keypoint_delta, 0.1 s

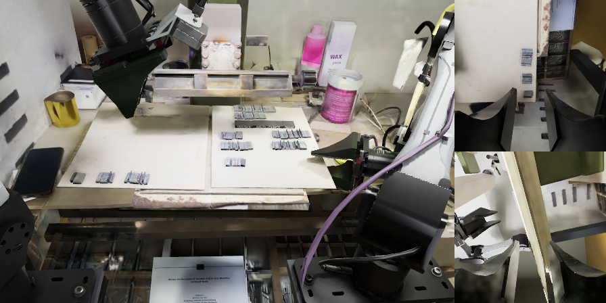R 195 412 531, -93 10 35, 2 97 -24, 35. L -129 254 456, 37 93 -1, 0 -1 -100, 34. Camera 416, 3 60 80, 100 -4 0

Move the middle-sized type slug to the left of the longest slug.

R503502499497499494502508497 L500500500500500505500500496
